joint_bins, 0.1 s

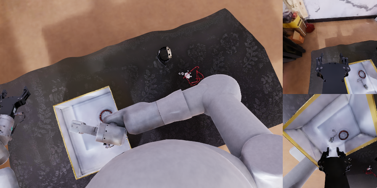R joints 43 3 -99 -86 102 53 -59, 215 107 127, 9 13 -99, 85 -52 1, 32. L joints 17 33 -12 -104 -26 39 -16, 456 365 265, 78 -15 -60, -17 -99 2, 69. Camera 142 -6 1194, 17 -6 -98, -32 -95 0

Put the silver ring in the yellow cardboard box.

131 136 130 119 136 127 121 117 128 128 128 128 128 128 128 255
